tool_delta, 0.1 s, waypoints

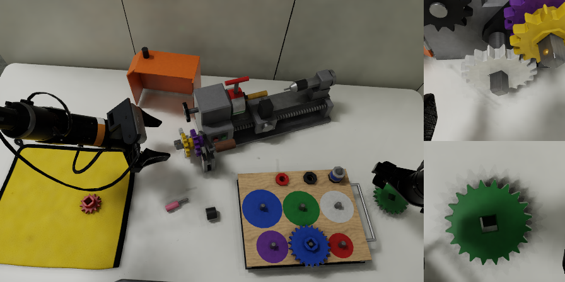R 398 639 246, 15 97 21, 81 0 -58, 92. L -116 620 369, 79 57 23, 28 0 -96, 84. Camera 708, 0 86 51, 100 0 0

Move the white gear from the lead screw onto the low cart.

R501497496502499498501 L499495501501500499500
